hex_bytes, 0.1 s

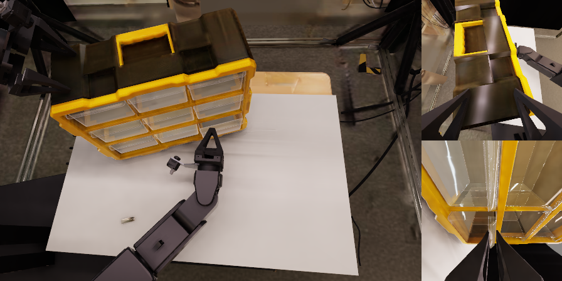R -39 603 247, 8 -1 100, 0 -100 -1, 12. L -298 373 289, 67 74 4, 7 0 -100, 80. Camera 703, -6 93 35, 100 7 0

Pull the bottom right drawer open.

7CC802760800800800FFF800800800800800800331
